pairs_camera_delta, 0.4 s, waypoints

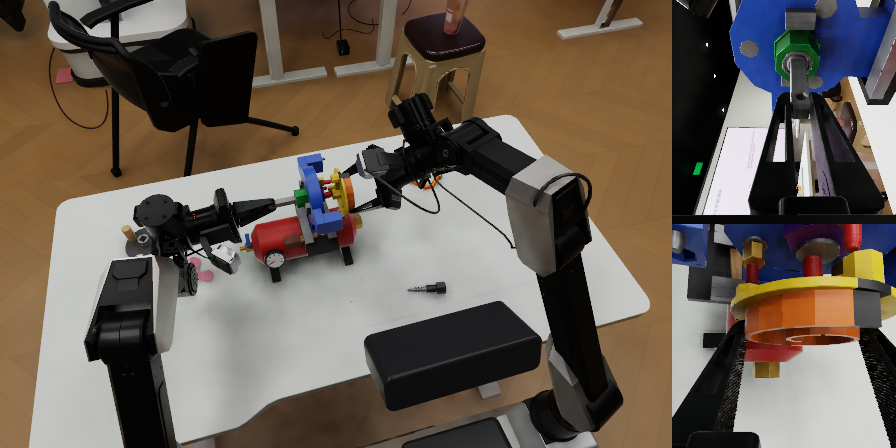R 27 -58 815, -80 34 50, -24 -94 24, 65. L -122 -33 793, 94 -29 17, 2 56 83, 11. Camera 805, 0 -57 -82

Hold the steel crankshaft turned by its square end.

R: position x=-7 y=+2 z=-2 rotation rx=-0.2 ry=-0.6 rz=-0.2 grip=-41 | L: position x=+0 y=+0 z=+0 rotation rx=+0.1 ry=+0.0 rz=+0.0 grip=-11
